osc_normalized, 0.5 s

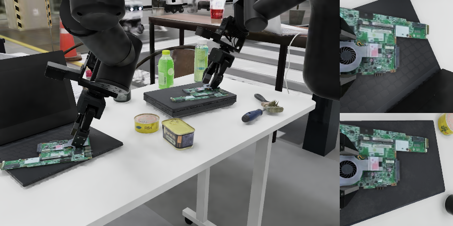R 553 -320 66, 14 41 -90, 93 -36 -2, 50. L 533 216 33, 18 40 -90, 90 -44 -2, 58. Camera -190 567 413, 68 -63 -37, -68 -73 0

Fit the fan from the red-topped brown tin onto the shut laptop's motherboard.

[0.001, 0.000, -0.016, 0.000, 0.000, 0.000, 0.33, 0.038, 0.059, 0.047, -0.041, -0.024, -0.008, 0.36]
